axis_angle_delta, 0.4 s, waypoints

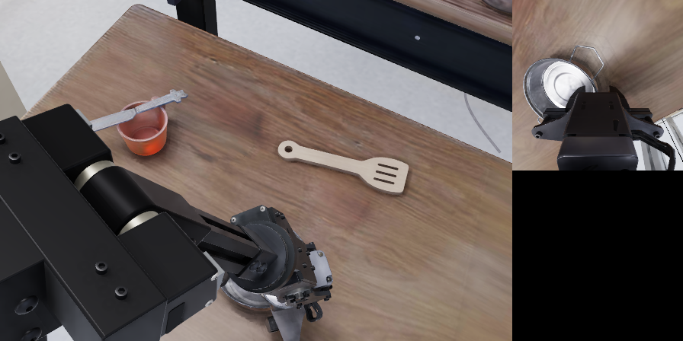R 232 -43 24, 13 14 -98, -68 -70 -19, 30. Camera 30 -148 635, 45 28 -84, 53 -85 0

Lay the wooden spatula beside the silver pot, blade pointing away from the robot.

position: -0.1 -0.4 3.6; rotation: -0.04 0.95 -0.30 1.4; gripper: 3.2
